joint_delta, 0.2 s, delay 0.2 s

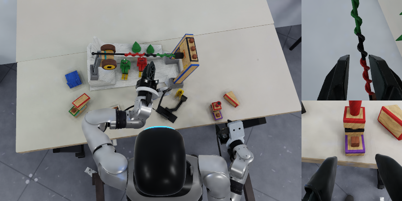R joints 27 -8 -36 -42 9 35 49, 176 -249 38, 84 20 -50, 23 -97 -1, 47. L joints -74 42 -88 -21 85 70 -55, 361 23 192, 98 -19 -1, 8 46 -88, 24. Camera -32 36 1013, 31 -1 -95, -4 -100 0

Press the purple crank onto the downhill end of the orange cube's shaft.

R456495542541470495472501 L500500500500500500500501
